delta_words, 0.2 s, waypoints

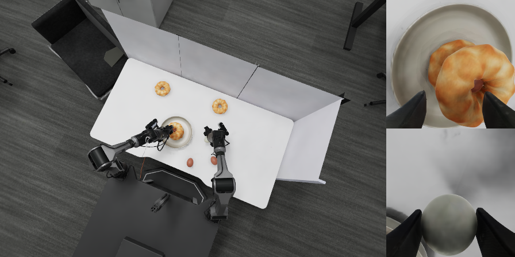R 102 1301 200, -12 99 10, 52 15 -84, 47. L -148 1271 226, 28 93 22, 77 -36 53, 51. Camera 1387, 0 98 20, 100 0 0

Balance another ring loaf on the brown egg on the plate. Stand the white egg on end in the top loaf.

R left 39 up 29 away 19 tipaway 21 ccw 18 tipright 5 close 4 L left 7 up 38 away 12 ccw 3 open 5
